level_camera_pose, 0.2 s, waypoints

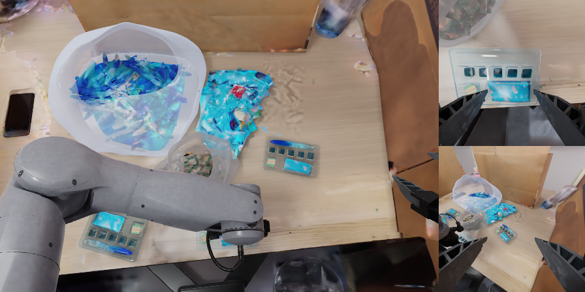R 345 518 193, -39 59 71, 87 -2 49, 82. L 44 817 120, 0 100 0, 100 0 4, 82. Camera 848, 0 91 41, 100 0 0
R586630298461559571587498549082 L511704280500600500600500504082

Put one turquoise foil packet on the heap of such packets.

L511705280500600500600500504083
